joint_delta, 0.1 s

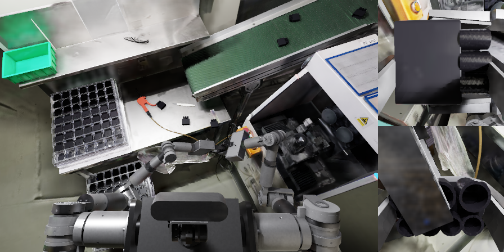R joints 120 -88 -86 -103 41 119 -49, 392 -163 209, 14 57 -81, 94 -33 -7, 50. L joints -99 -103 144 -99 -32 56 -52, 389 -149 210, 9 -91 -40, -7 -41 91, 54. Camera 10 -6 1275, 44 2 -90, 1 -100 -2

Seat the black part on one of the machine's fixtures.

R500500500500500500500459 L500500501500500500499522
